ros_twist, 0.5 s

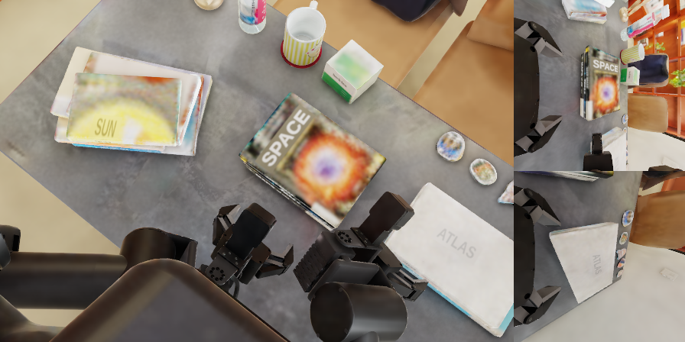R 368 -150 66, 50 -57 -65, -32 -82 47, 107. L 266 81 71, 71 2 -70, 2 -100 0, 107. Camera 161 18 907, 20 16 -97, 62 -79 0

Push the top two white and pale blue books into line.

right_twist: {linear: {x: 0.119, y: -0.009, z: -0.010}, angular: {x: 0.00, y: 0.01, z: 0.00}}
right_gripper: {position: 0.107}
left_twist: {linear: {x: 0.000, y: 0.000, z: 0.000}, angular: {x: 0.00, y: 0.00, z: 0.00}}
left_gripper: {position: 0.107}
